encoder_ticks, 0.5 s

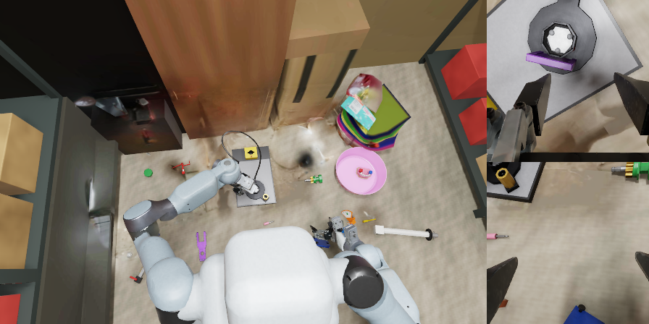R joints -124 55 43 115 29 -16 -15, 205 -299 171, 57 28 -77, 28 -95 -14, 97. L joints 18 -62 48 -84 24 18 63, 405 10 134, 1 -22 -97, -82 55 -14, 55. Camera 51 38 1493, 34 -2 -94, -11 -99 -1
635,2677,2535,3354,2381,1865,1877,97,2258,1344,2591,1095,2316,2253,2767,55

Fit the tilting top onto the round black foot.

628,2740,2522,3410,2402,1722,1991,96,2340,1494,2497,972,2216,2243,2677,55
